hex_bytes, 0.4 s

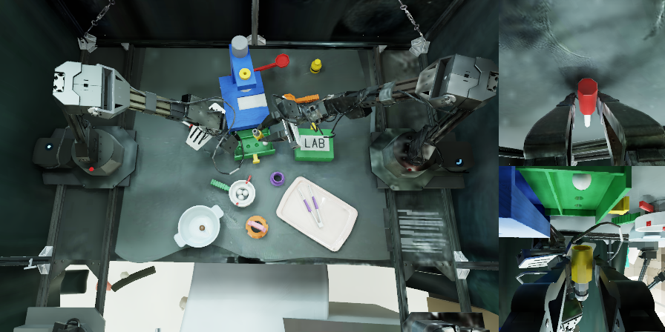R 41 879 346, -88 42 -23, 25 1 -97, 24. L -164 963 399, -36 90 26, -54 2 -84, 15. Camera 983, 1 96 27, 100 -1 0

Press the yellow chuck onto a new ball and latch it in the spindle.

800800800800800800CCC7FC80680B800800800FFF
